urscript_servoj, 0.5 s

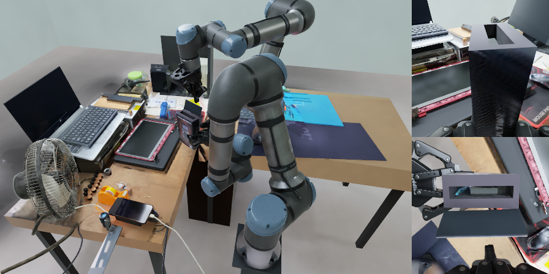R joints -45 -73 -111 -94 88 -15, 334 -173 268, -8 -12 -99, 87 -50 -1, 1. L joints -128 -119 -148 65 95 -1, 338 -93 132, 79 -49 -37, -54 -84 -2, 34. Camera 73 807 899, 17 -75 -64, -98 -22 0
servoj([-0.7860, -1.2776, -1.9295, -1.6459, 1.5381, -0.2660]) # right
rq_move(253) # right
servoj([-2.2273, -2.0821, -2.5836, 1.1372, 1.6662, -0.0153]) # left
rq_move(155) # left

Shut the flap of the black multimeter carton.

servoj([-0.7601, -1.4070, -1.8351, -1.6201, 1.5467, -0.2411]) # right
rq_move(254) # right
servoj([-2.2273, -2.0821, -2.5836, 1.1382, 1.6672, -0.0153]) # left
rq_move(211) # left
